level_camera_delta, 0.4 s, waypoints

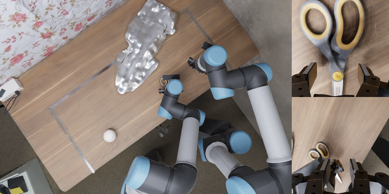R 251 1116 202, 0 100 1, 89 1 -46, 28. L 143 1399 118, 0 100 0, 100 0 6, 55. Camera 1429, 0 100 6, 100 0 0

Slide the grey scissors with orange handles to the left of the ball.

R500500500500500500501 L499506499500500500499
